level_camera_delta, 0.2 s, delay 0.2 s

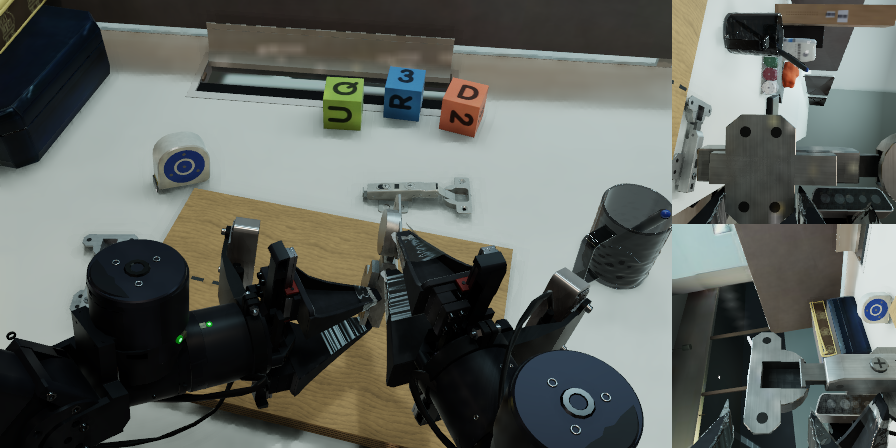R 47 390 328, -36 0 93, -16 99 -6, 36. L 20 465 340, 90 18 39, 16 -98 7, 32. Camera 613, 0 73 69, 100 0 0

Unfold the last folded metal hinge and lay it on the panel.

R497497505500499501464 L500500500500500500468
